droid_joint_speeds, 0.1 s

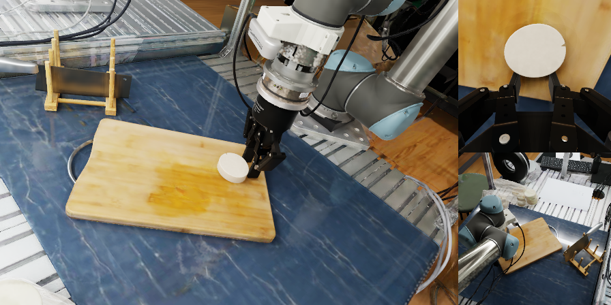R joints -6 -99 123 -115 -89 24, 398 67 40, 0 0 -100, -46 -89 0, 38. Camera 836 301 449, -65 -43 -63, -70 65 28

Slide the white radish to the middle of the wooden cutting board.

[-0.12, 0.32, -0.28, -0.04, 0.00, -0.12, 0.57]
